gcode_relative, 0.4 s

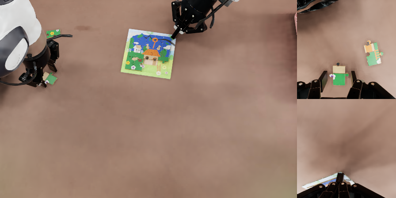R 501 -103 18, -35 44 -83, -69 -72 -10, 0. L 354 266 15, -5 3 -100, 89 -46 -5, 50. Camera -4 -24 866, 33 0 -94, 3 -100 1

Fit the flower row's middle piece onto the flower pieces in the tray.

T1 G91 G1 X0.0 Y0.0 Z0.0 A0.0 B0.0 C0.0 S0.5
T2 G91 G1 X0.0 Y0.3 Z-0.7 A0.0 B0.0 C0.0 S48.3
